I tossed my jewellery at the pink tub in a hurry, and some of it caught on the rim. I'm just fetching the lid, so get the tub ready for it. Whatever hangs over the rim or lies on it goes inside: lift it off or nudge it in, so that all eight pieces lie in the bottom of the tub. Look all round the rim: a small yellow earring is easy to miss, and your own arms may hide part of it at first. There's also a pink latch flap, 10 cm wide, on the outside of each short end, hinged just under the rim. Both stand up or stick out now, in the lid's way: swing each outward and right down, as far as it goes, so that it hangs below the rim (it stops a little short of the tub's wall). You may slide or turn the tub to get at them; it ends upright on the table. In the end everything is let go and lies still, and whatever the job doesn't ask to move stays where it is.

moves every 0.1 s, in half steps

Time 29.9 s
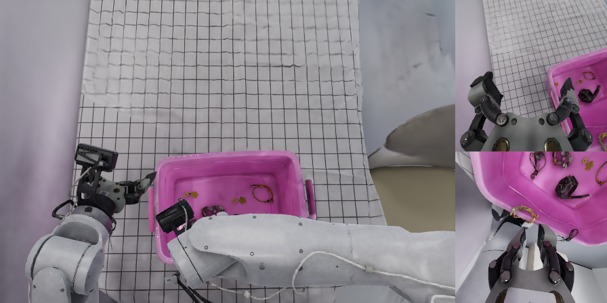C576 R498694233498599485584510554024e575614235 L454686285518559579598499478121e436680164

R502518501496508500500e496488500
R502512504
R501512503
R500514500
R499516497
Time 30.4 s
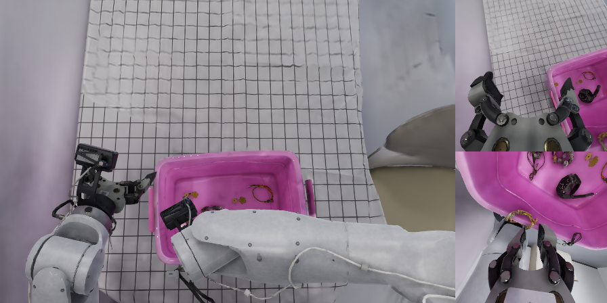C576 R498698233498599484585510551024e574613235 L454686285518559579598499478121e436680164

R498516499
R498512499e492486502
R500506500e493484500
R503504499
R503504499
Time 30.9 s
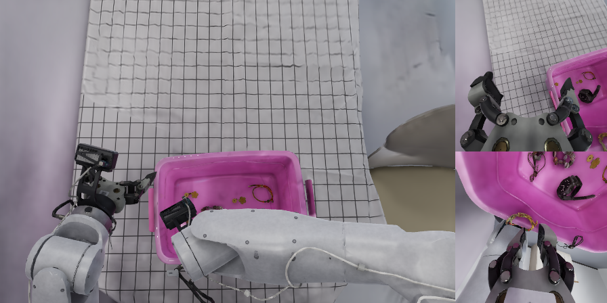C576 R498699233497599484585510551025e573612235 L454686285518559579598499478121e436680164

R504504498
R502504497
R501502498
R502502497
R502504497
R502504497
R502502497
R502502497
R502502497
R502504497
R501502498498500499475
R502502497498500499475
R500502496500500500487
hold
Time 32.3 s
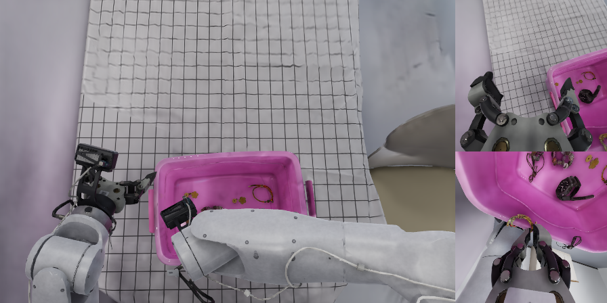C576 R498699233498599485585510551004e573611235 L454686285518559579598499478121e436680164

R499500497e493480500
Re491474499
R500474500502494501497
R497450498502490504497
R489432503506488506497
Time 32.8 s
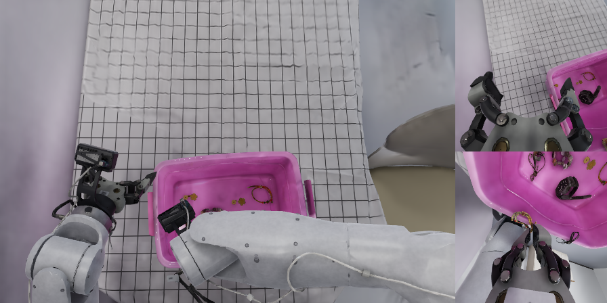C576 R498694232497599485583510555004e573605234 L454686285518559579598499478121e436680164

R489430507506488506498
R488430509506488506498
R488430509506488506498
R491456506504492505498e499456490
R495482504e497474493
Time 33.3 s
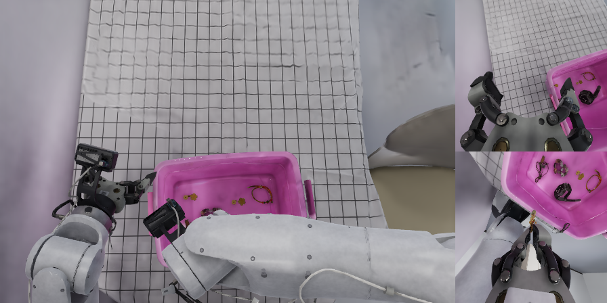C576 R496680233495599488577512563004e574596233 L454686285518559579598499478121e436680164

R501496503
hold
hold
R497498501
hold
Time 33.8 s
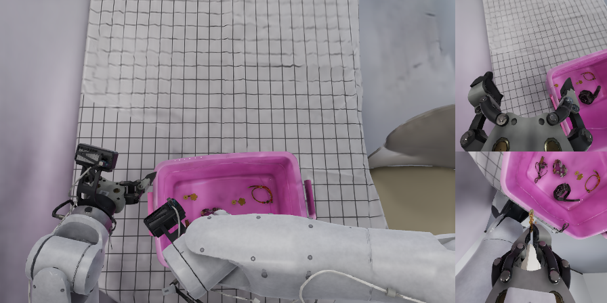C576 R496680233495599488577511563004e574595232 L454686285518559579598499478121e436680164

hold
hold
hold
hold
R498508529500506500498
R498518557499512502498
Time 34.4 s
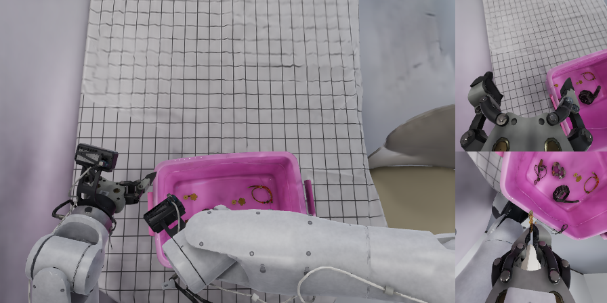C576 R495681237494599488578512562004e573595233 L454686285518559579598499478121e436680164

R500524570499514502498
R500546547499512502498
R501566526499512502498
R502576513498510499498
R502576508498508499498
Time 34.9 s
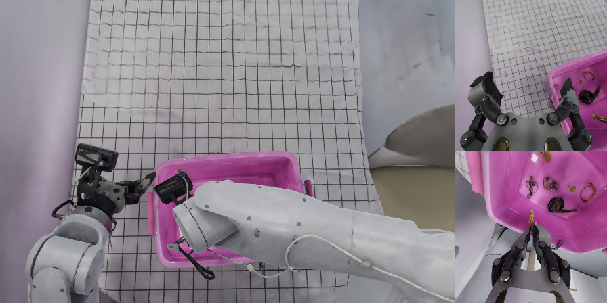C576 R495694247491599489584513553004e571604234 L454686285518559579598499478121e436680164

R501576503498508499498
R502576501498508499498
R501548498
R501548498500504500498
R501562503502506501498
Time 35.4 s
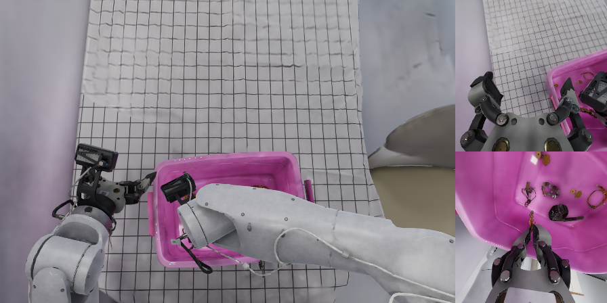C576 R495709248490599490586513549004e569614235 L454686285518559579598499478121e436680164

R503578499498508499498
R502550497
R504548498498504499498
R505556503500506500498
R509562501500506500498
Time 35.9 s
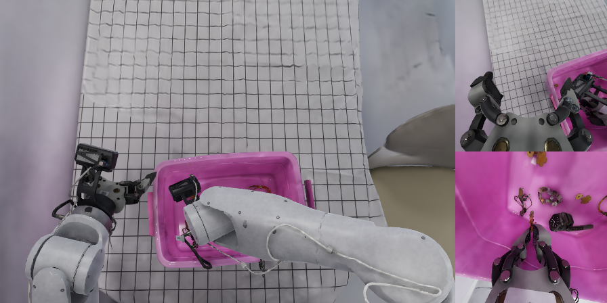C576 R496723249490599490589513544004e568623235 L454686285518559579598499478121e436680164

R505544499
R511534497499502497498
R514528499
R513526501
R512520503501502498498
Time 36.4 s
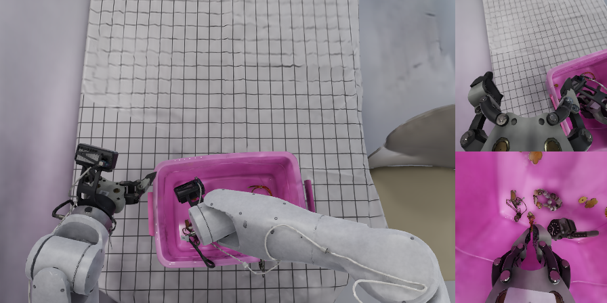C576 R498731249491599491589512544004e567628234 L454686285518559579598499478121e436680164

R512518503
R513516501
R513516501
R512516503
R511514502501502498498
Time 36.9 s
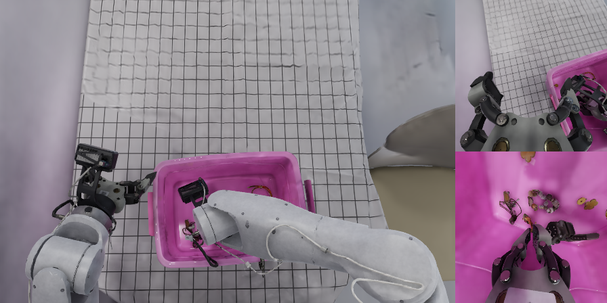C576 R500734249491599491589512543004e568629234 L454686285518559579598499478121e436680164

R509508501
R504504500
R504504500
R503504499
R503502499
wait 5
R500500500500500500523
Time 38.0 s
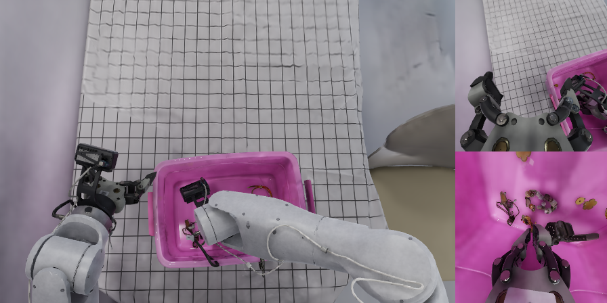C576 R501735249492599492590511543006e569629234 L454686285518559579598499478121e436680164

R500500500500500500523
R504458498491502499517
R507418497485502498500
R517398503494500499500
R530400497
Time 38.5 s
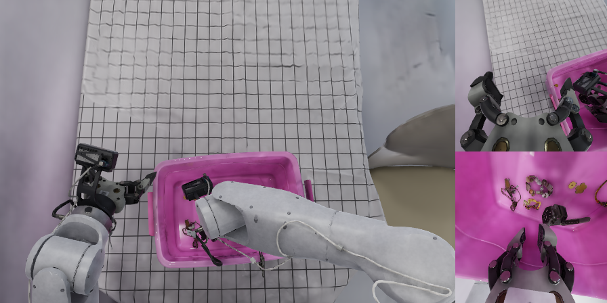C576 R504720247494599485590512541025e573620234 L454686285518559579598499478121e436680164

R536402487
R538402488
R539402486
R541404487
R548412478499500502500e562450475
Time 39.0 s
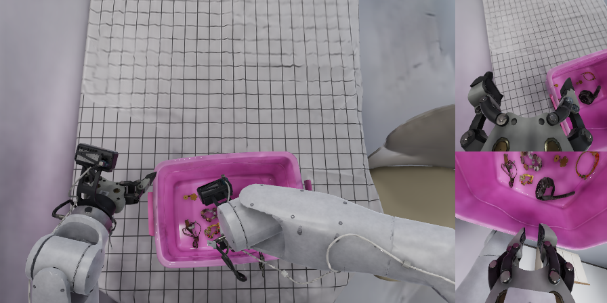C576 R514697242494599484590512541025e587605231 L454686285518559579598499478121e436680164

R555422471
R547454473498500499500
R534478479
R524492480498500499500
R521494485
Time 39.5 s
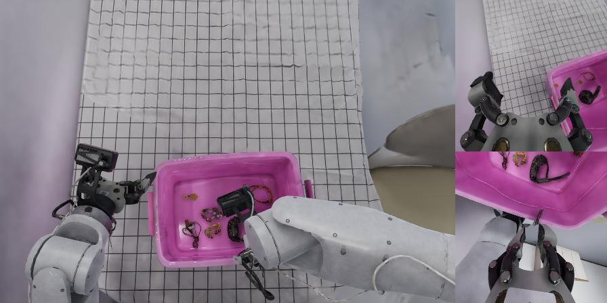C576 R524689236494598483590512541025e597599226 L454686285518559579598499478121e436680164

R516496489497500501500
R513496489e505476491
R512496491e502474492
R514496492
R511496490498500499500
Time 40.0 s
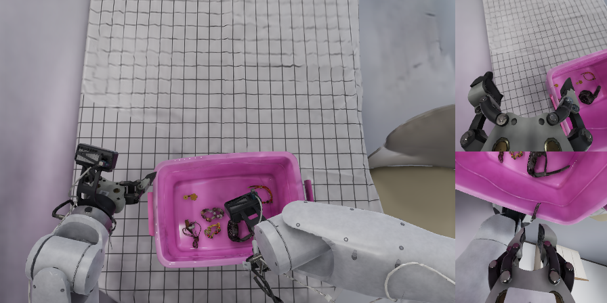C576 R527688234494598481590513541025e600596224 L454686285518559579598499478121e436680164

R510496492
R505498496
Re497488498
Re496488500
hold
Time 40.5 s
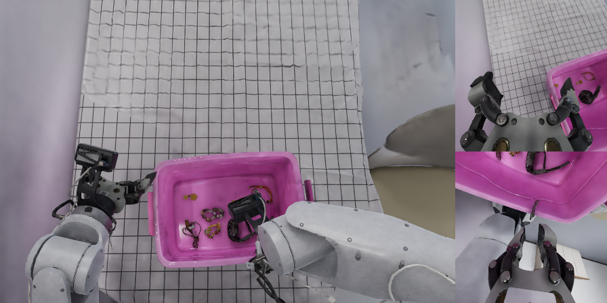C576 R528688233494598481591513540025e600595224 L454686285518559579598499478121e436680164

hold
hold
R498516499502506501500
R497530498502512501500
R500534493500514500500
R501528494500510500500
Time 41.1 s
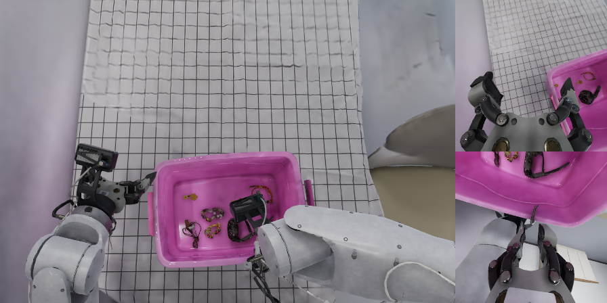C576 R528693233493598483593512534025e600598224 L454686285518559579598499478121e436680164

R500522496e493500503
R499518497e489490503
R502516501
R501516503500502500500
R502516501
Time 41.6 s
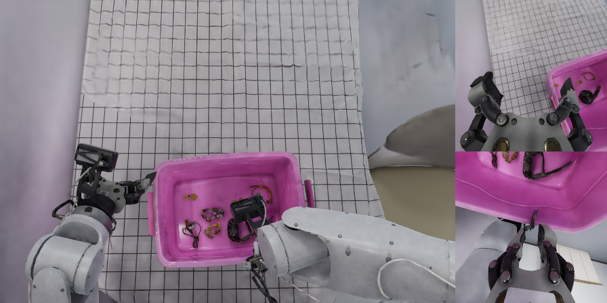C576 R528697233492598483594513533025e599598225 L454686285518559579598499478121e436680164

R501516498e489490503
R500510500e486482503
R502502504
R502502504
R502502504
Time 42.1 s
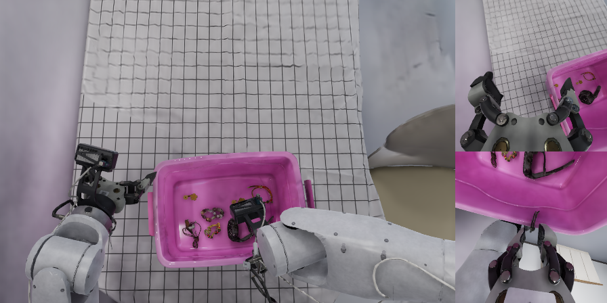C576 R527699232492598482594513532025e598597226 L454686285518559579598499478121e436680164

R502502504
R503502502
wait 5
R502502501500502500481
R502500501500502500481
R500500500500500500490
Re488482500
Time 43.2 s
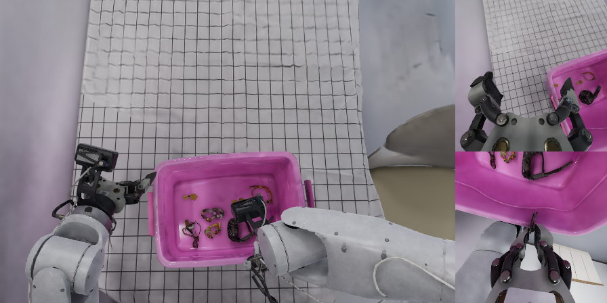C576 R528699233492598483594513532010e598597225 L454686285518559579598499478121e436680164

Re486478501
hold
R499478490501494503500
R501456479499490506500
R501448475499488506500
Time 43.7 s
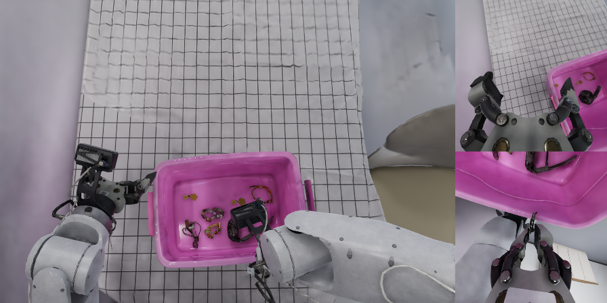C576 R528694229491598481592515536010e598592224 L454686285518559579598499478121e436680164

R501450475500488504500
R499446486501488503500
R498442499501490503500
R496440507503492502500
R498442508502494501500
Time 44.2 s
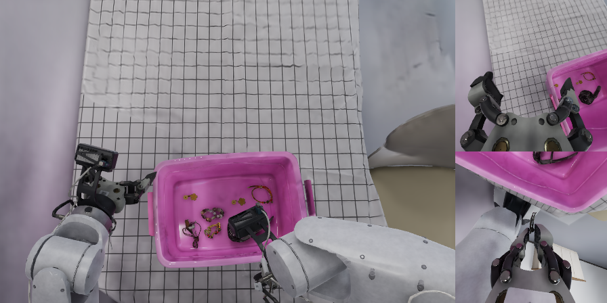C576 R529680227492598480588516544010e600584219 L454686285518559579598499478121e436680164

R497464505
R497488505
hold
hold
hold
hold
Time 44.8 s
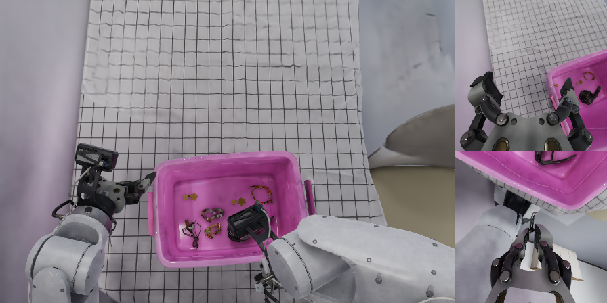C576 R528677227492598480588517545010e600581218 L454686285518559579598499478121e436680164

hold
hold
hold
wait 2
R497504531505502503500
R496508561511504505500
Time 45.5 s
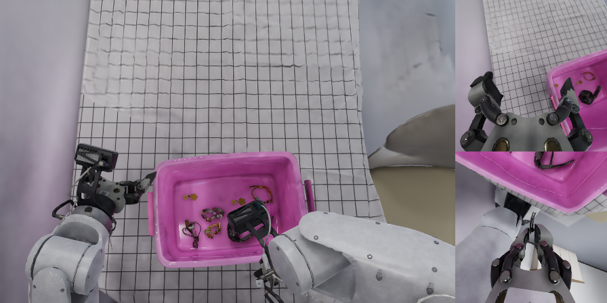C576 R528678231490598483588517545010e600581218 L454686285518559579598499478121e436680164

R496512575514506504500
R498508541508504502500
R498516541507504504500e506524509
R498526557511506505500e506532513
R497528566512508507500
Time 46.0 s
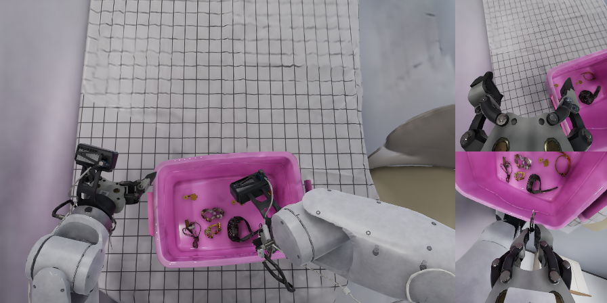C576 R527682246486599493589516543010e600586220 L454686285518559579598499478121e436680164

R498544550510506506500
R499560539511508505500
R501570529510506503500
R503572518508504502500
R502574508507504504500e509562512
